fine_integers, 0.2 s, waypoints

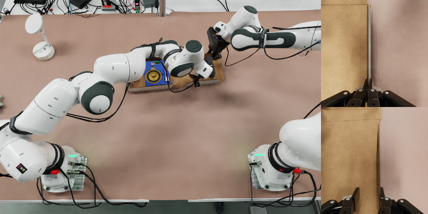R 601 -274 41, -9 37 -92, 99 10 -5, 40. L 429 -183 33, 1 -17 -99, -100 -9 1, 4. Camera -91 14 1037, 34 1 -94, 0 -100 -1
60126,-27392,4064,-18927,-20658,-3131,3985,42942,-18285,3252,22227,-20366,1864,383

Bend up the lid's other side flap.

59539,-27850,4378,-19273,-20911,-2976,3988,42906,-18309,3251,22233,-20343,1848,0
